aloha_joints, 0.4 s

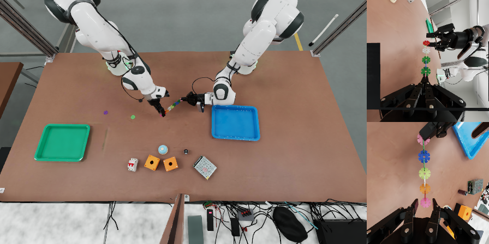R joints 19 16 19 -134 -28 171 -67, 452 -131 113, 31 25 -92, 69 60 40, 45. L joints -22 28 -18 -129 -106 125 83, 340 13 107, -17 -94 -30, -29 -24 93, 2. Camera 848 29 1043, -34 -1 -94, 0 100 -1
[-0.383, 0.496, -0.312, -2.256, -1.845, 2.175, 1.454, 0.02, 0.327, 0.272, 0.328, -2.340, -0.495, 2.990, -1.161, 0.51]

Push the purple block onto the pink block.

[-0.383, 0.496, -0.312, -2.256, -1.845, 2.175, 1.454, 0.00, 0.173, 0.234, 0.402, -2.385, -0.369, 2.993, -1.295, 0.50]
